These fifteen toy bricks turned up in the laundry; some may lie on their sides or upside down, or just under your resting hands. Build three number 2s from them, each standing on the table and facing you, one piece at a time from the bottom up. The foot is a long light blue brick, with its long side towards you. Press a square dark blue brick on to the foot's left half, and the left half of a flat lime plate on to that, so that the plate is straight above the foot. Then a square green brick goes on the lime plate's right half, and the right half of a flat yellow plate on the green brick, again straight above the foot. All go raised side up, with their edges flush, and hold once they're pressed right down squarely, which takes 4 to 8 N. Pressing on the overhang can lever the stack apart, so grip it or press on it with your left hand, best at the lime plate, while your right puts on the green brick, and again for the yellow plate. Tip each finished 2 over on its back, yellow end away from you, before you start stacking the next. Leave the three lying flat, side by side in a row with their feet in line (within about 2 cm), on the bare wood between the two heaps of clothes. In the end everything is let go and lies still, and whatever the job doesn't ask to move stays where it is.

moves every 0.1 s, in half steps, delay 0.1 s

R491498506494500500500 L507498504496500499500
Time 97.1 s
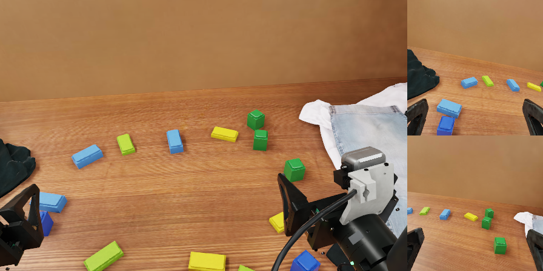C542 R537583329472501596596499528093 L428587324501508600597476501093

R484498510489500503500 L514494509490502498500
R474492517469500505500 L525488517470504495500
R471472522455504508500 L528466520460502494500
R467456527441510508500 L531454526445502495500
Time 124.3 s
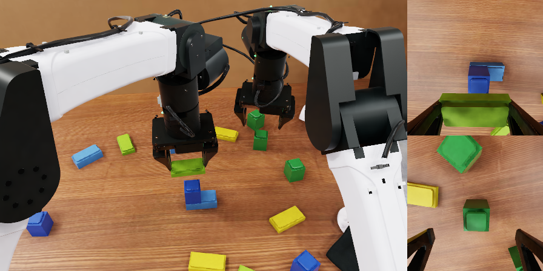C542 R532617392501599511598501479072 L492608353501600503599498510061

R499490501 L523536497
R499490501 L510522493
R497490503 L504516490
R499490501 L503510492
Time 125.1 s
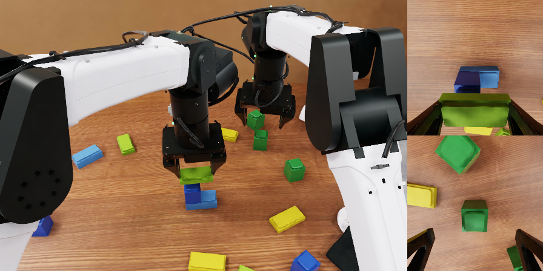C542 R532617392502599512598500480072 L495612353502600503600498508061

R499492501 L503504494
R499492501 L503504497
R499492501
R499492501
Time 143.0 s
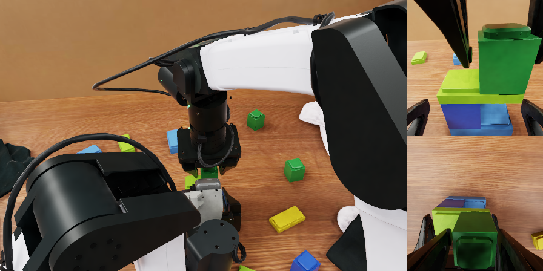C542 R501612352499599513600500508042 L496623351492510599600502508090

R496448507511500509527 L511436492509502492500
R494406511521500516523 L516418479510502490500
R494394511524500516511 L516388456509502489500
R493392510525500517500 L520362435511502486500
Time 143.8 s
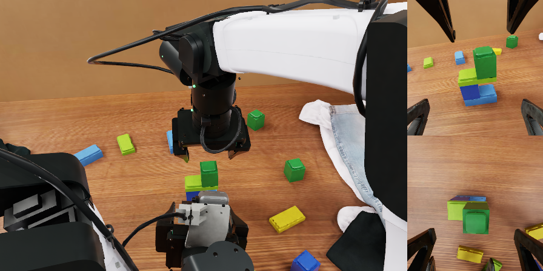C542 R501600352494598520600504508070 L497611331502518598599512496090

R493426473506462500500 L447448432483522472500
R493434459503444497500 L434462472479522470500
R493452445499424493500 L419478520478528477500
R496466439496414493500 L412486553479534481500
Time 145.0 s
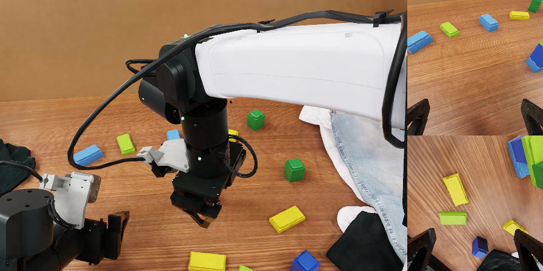C542 R502604327506600499537499593070 L454615335525549583596497474090

R498574455489454503500 L515450513520512500500
R498574466491474503500 L511450514520508500500
R499556479493488504500 L507450516520506500500
R499542484491494503500 L507450516520506500500
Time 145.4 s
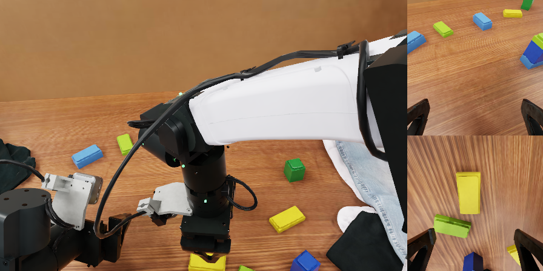C542 R502617321507600497514502599070 L456614335529549582595496469090

R497522489494496503500 L504458516517504500500
R496508490494498503500 L504470513511502500500
R496502493494500503500 L501478510508500500500
R494500494496500504500 L501482510
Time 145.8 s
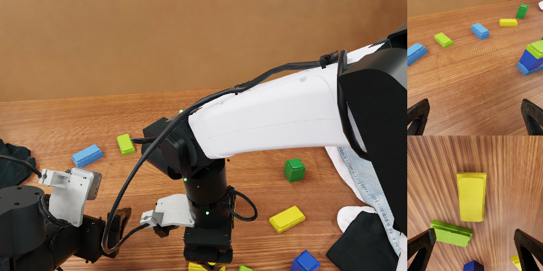C542 R502621320508600496513503599070 L456611336530545584594499467090

R494500494496500504500 L501486507
R494498494496500504500 L500490506
R494498494 L500496503
R496498496
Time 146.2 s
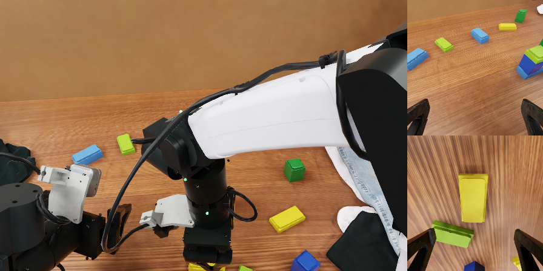C542 R502621320507600495513504599070 L456609336531543585594499467090

hold
hold
hold
hold
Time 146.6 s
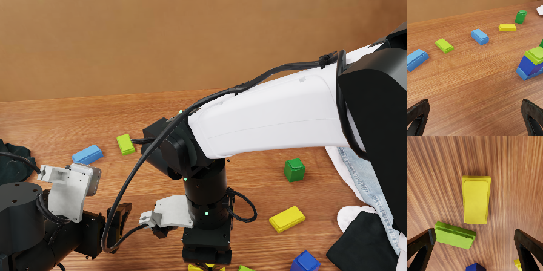C542 R501621320506600494513505599070 L456609337531542585594499467090

R504512499
R506526497501502501500
R507548496503502506500
R506560497506502509500
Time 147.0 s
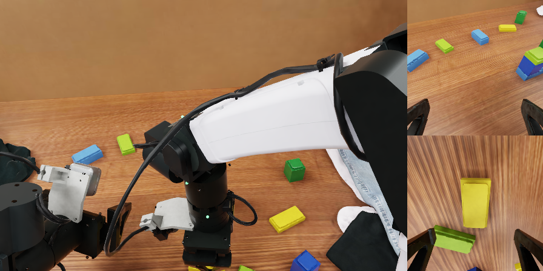C542 R501624320504600496512504599070 L456609337531542585594499467090

R507550496506502506500
R509536494503502503500
R506522497
R506516500
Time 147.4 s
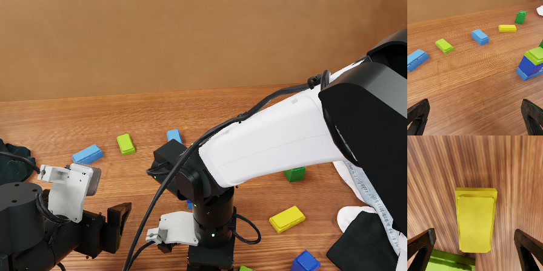C542 R501631319500600499512501599070 L456609337531542585594499467090

R506512500499502499488
R506510500499502499488
R504508499500502500484
R504506499500502500490
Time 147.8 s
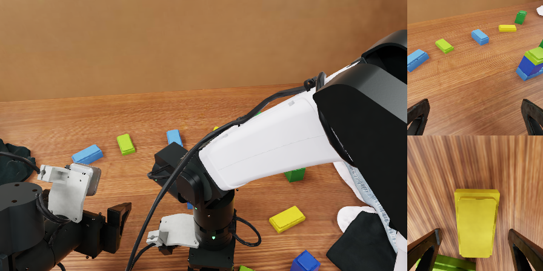C542 R501632319500600499512501599057 L456609337531542585594499467090

R504508499499502499480
R506508497500500497485
R506508497500500497478
R507508499500500497484
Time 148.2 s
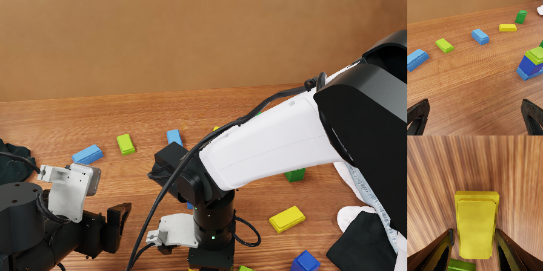C542 R501632319499600499512501599033 L456609337530542585594499467090

R504478507503502500490
R498448513507504504491
R495438527507504504491
R490432547510504507490
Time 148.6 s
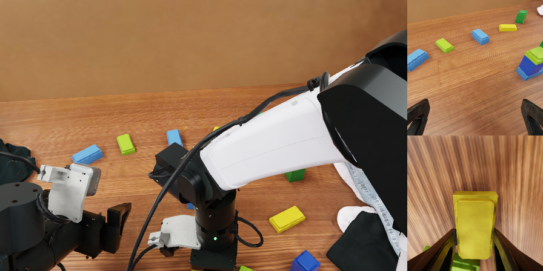C542 R502631318501600497512503599030 L456609337530542585594499467090

R482426576510500507490
R485422590508496503490
R478404609508488503490 L514496489
R479396616508482503490 L530494476
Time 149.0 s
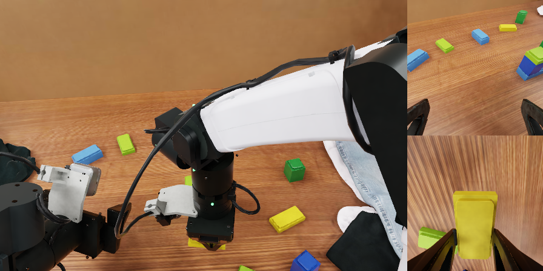C542 R501620327500600498513502599030 L457609337530542585594499467090

R482394613511478503490 L554492444503496497500
R483396603513476504490 L564492420506488497500
R485406576513476504490 L572504396507476499500
R484414561514476506490 L565524389508462503500
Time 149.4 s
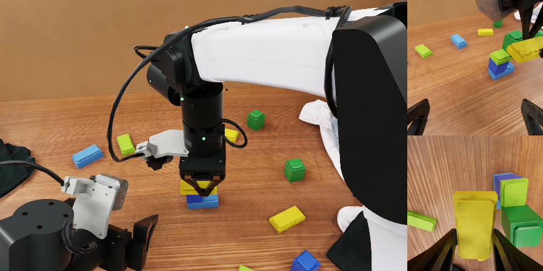C542 R498604342499600499503501600030 L472605326538539584591499459090

R492436549513482504490 L556524406516446502500
R500456545511486503490 L556504428527434493500
R511502540504492499490 L554480475537432481500
R515534536500496497490 L558464510543438464500
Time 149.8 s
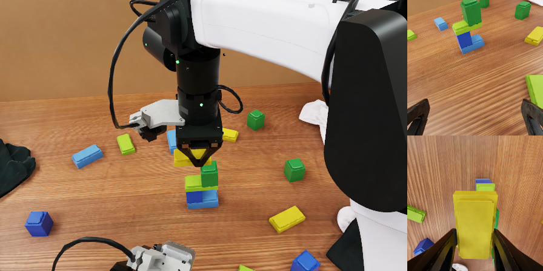C542 R496595348496600503494496600030 L489614307522542588595513470090

R514542528 L540472575539444465500
R500500500500500500490 L500500500500500500500
R500500500 L500500500500500500500
R499494504
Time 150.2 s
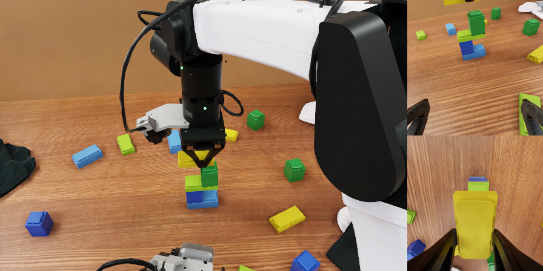C542 R497599351497600503493497600030 L494613309513536592598507483090

R500494506 L497504500
R500494506 L496504499
R500462500507502504490 L491508514
R500430497511502506490 L488510528501498507500
R503456506510502504490 L491506568508488509500
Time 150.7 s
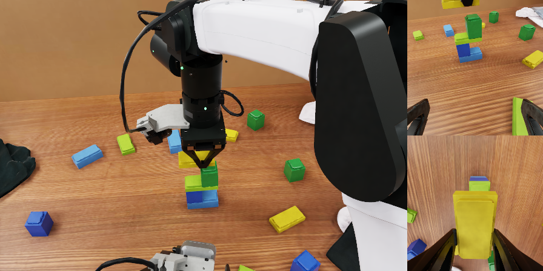C542 R497599351498600502493498600030 L496612310515535593599502484090

R503486523508504503490 L495502600515478510500
R505510523506502500490 L496508622521472513500
R505526523503502500490 L499510630524468513500
R510526516 L489532617515476521500
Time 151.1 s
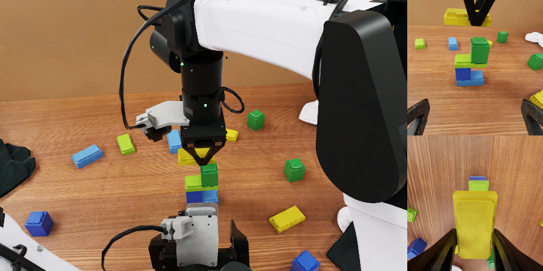C542 R497598352496600504493496600030 L499610327505524597599490498090

R513522507 L483548600505486526500
R511510506 L482546568500496525500
R508504506 L492540544496502521500
R508504506 L497528520494506517500
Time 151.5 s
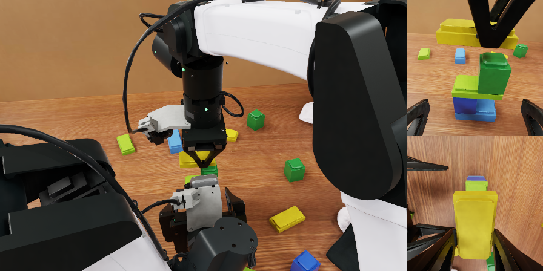C542 R497601352497600503493497600030 L497615344493517598599493509090

R507504507 L500520508496506513500
R506504506 L499514504496504510500
R504502504 L497516503496504510500
R503502503 L496514501494504508500
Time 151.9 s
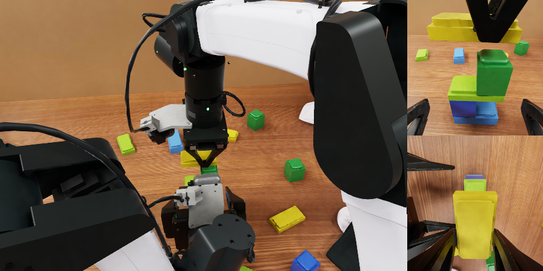C542 R498601353497600503493497600030 L497616345493517598600496507091

L494516500494502508500
L494514500496502507500
L494510500497502506500
L496508499
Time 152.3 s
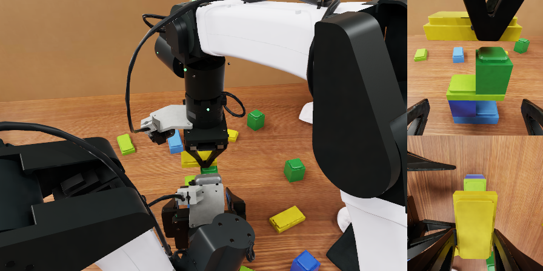C542 R498601353497600503493497600030 L497617346494518598600498506091

L496506499
L496506496
L494506497
L494504497
L497504497
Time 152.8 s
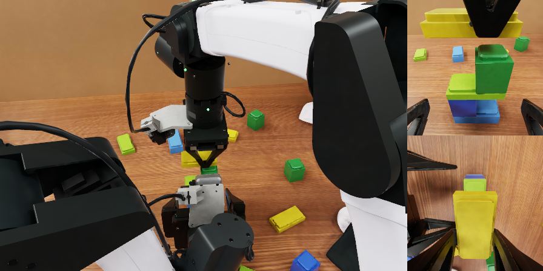C542 R498601353497600503493497600030 L497617346495519598600500506091

hold
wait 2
L498506513506498500500
L498512524511498500500
L497518534516498504500
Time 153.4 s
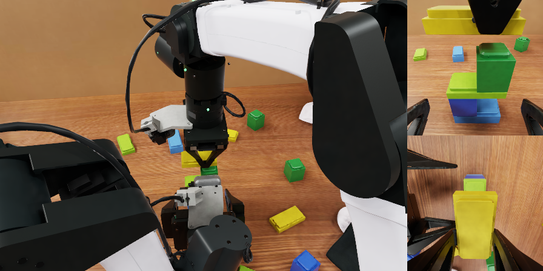C542 R498601353497600503493497600030 L497618346494517598600498506091

L502514540517498506500
L510502530511500506500
L513492519506502506500
L514482511
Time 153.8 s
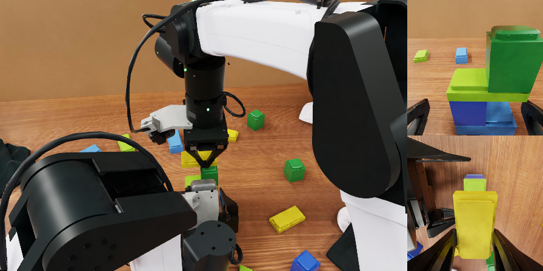C542 R498601353497600503493497600030 L495623350492511599600501508091

L515482510504502496500
L515482510506502494491
L514482511504500493491
L510488507504500496488
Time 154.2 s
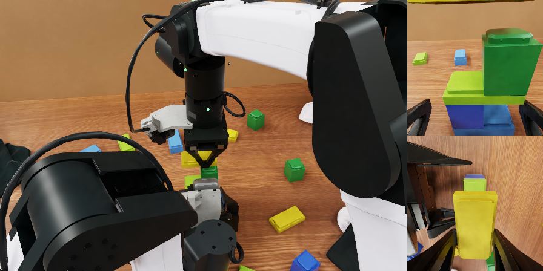C542 R498601353497600503493497600030 L496622351493510599600501507085

L504494504503500497493
L503498503501500499487
L501502501500500500490
L500502500500500500480
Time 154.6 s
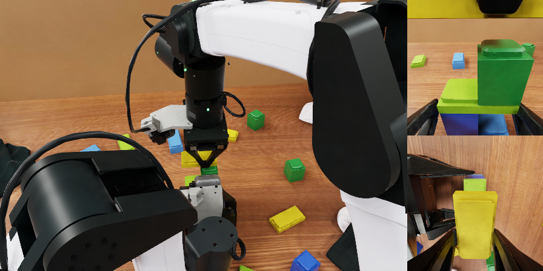C542 R498601353497600503493497600030 L497620352493508599600499507069

L499504499500500500485
L499504499500500500490
L500506500500500500491
L500506500499500501491
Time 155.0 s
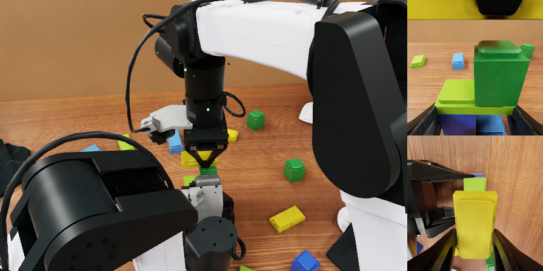C542 R498601353497600503493497600030 L497620352493508599600499507061

L499506499
L499504499
L499504499
L499504499
L499504499
L499504499
L499504499
L499504499
L499504499
hold
R500506500499500499490
R500510500
R500514497497500497490
R500516497
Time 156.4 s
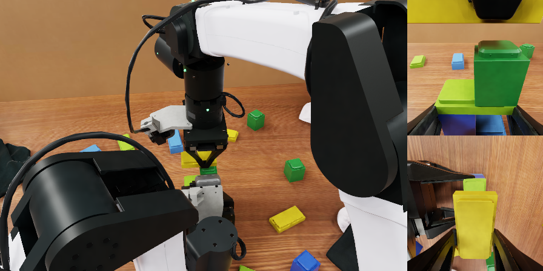C542 R498602353498600502493498600030 L497620352493508599600499507061

R500514497497500497490
R500512497
R500510497
R500506497
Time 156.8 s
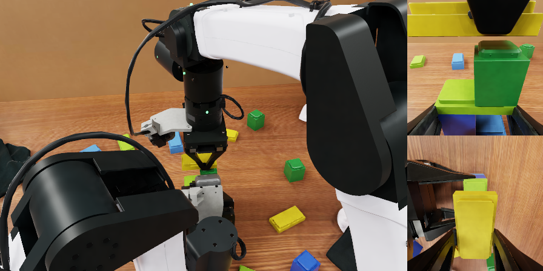C542 R498603353498600501493499600030 L497620352493508599600499507061

R500506497
R500506497
R500506497
R500506497
R500506497
R501506496
R501504496
R501506496
R501504496
R501504496
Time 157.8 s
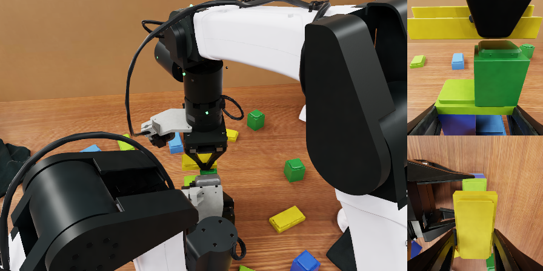C542 R498604353499600501493499600030 L497620352493508599600499507061

hold
hold
hold
hold
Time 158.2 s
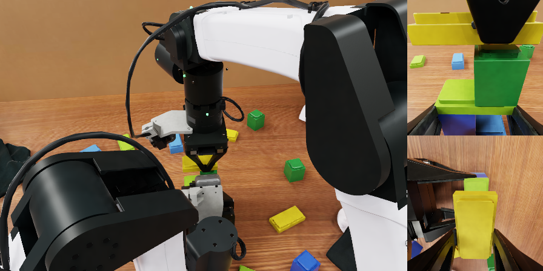C542 R498604353499600501493499600030 L497620352493508599600499507061

R497500500
R494500497
R496500499
R496502499
R496502499
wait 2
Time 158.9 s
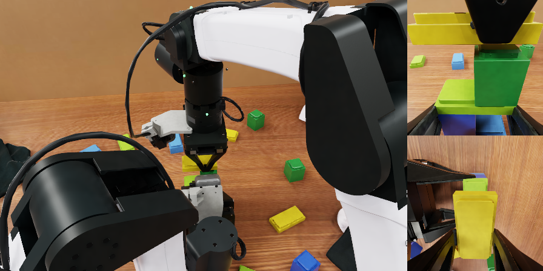C542 R498604353499600501494499600030 L497620352493508599600499507061

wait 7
R500502500
R500504500497500500490
R501504499
R500504500
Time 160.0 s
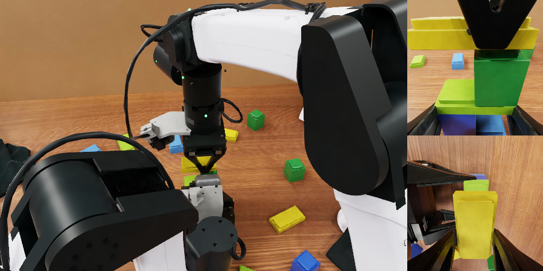C542 R498605353499600500494500600030 L497620352493508599600499507061

R500502500499500499490
R503506500
R501510499496500499490
R501516499494500497490
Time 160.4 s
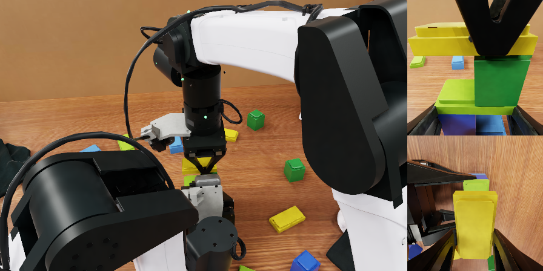C542 R498606353500600500494500600030 L497620352493508599600499507061

R501518499493500496490
R500522497492500497490
R499518499494500497490
R499516499494500497490
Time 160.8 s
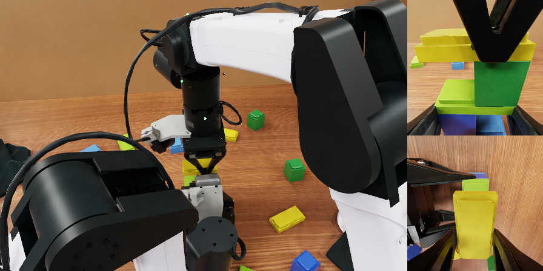C542 R498606353501600500494500600030 L497620352493508599600499507061

R500522497493500499490
R500528497494500497490
R501528496493500499490
R501528496493500499490
R501528496492500497490
R501528496492500497490
R501528496493500499490
R501528496493500499490
R501528496492500497490
R501528496492500497490
R501528496493500499490
R501528496493500499490
R501528496492500497490
R501528496492500497490
R501528496493500499490
R500512497496500499514
R500496500500500500510
R500494500500500500516
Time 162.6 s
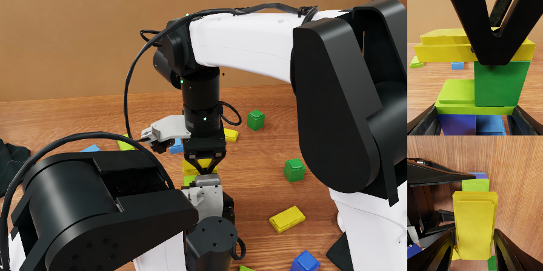C542 R498607353501600499494501600037 L497620352493508599600499507061

R499488501501500501509
R499488501501500501505
R499488501
R497488503
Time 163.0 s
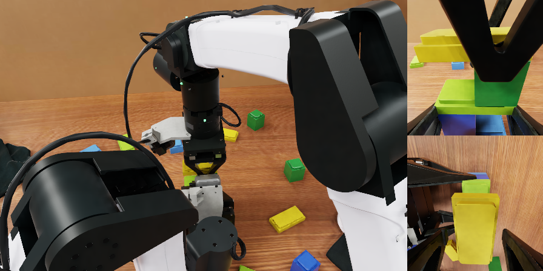C542 R498608353502600499494501600049 L497620352493508599600499507061

R497488503
R496452507511498506513
R496416510520498512513
R494408511522498514506
R494406511524500516500
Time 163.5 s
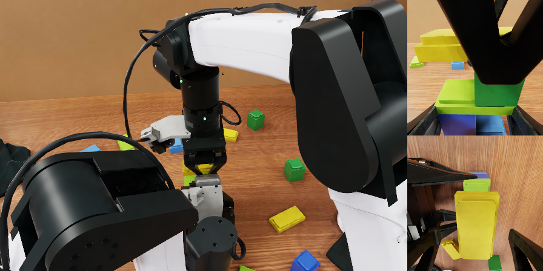C542 R498605353501600500494500600061 L497620352493508599600499507061

R497422508517500511500
R499440504508500506500
R518448513504506501500
R535448524503514500500
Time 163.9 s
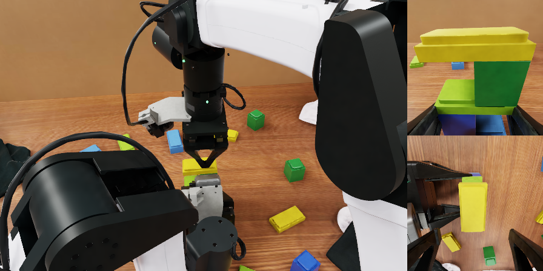C542 R498596353498600505494495600061 L497620352493508599600499507061

R563462539501526499500
R590478552499540499500
R610500555496544496500
R615512555494544494500
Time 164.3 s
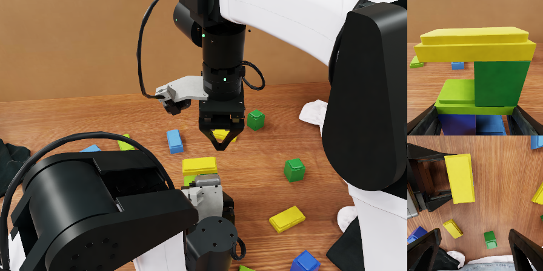C542 R508591358499600504507496600061 L497620352493508599600499507061

R596516546496530496500 L504462504506500492490
R580516539497520497500 L508424506511500483490
R551512526497508500500 L507396507513498482490
R534508520 L510372507514498480490
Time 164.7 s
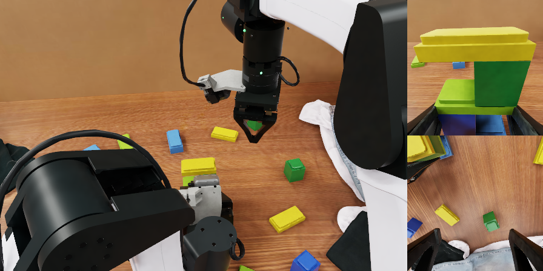C542 R523594364502600500525499597061 L496620351493509599600500507061

R518502516 L501376507509500489490
R513498513 L489398503500500500490
R510496510 L473418504489502511490
R510496510 L465420510481504513490
